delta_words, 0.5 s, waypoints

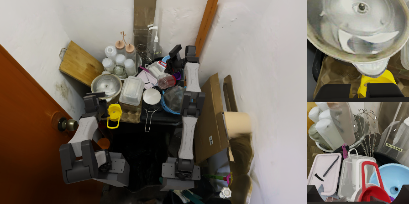R 105 812 712, -72 52 46, 57 6 82, 43. L -259 883 436, 9 72 69, 99 -14 2, 1. Camera 992, 1 87 50, 100 -2 0

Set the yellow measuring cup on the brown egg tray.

R left 2 up 1 away 6 tipaway 1 tipleft 1 close 1 L down 5 away 4 tipaway 0 close 1
